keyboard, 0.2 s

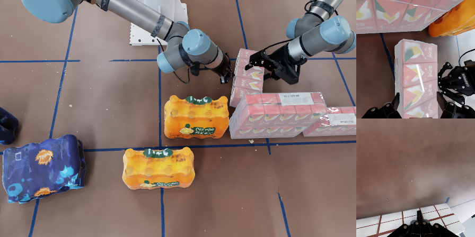R 257 764 562, 60 78 17, 5 -25 97, 0. L 333 724 539, -47 87 11, -85 -49 19, 88. Camera 791, 4 90 42, 100 -5 0

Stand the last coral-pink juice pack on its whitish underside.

R> a3 f2 w1 l1 L> a9 r9 w2 k1 l3 x1
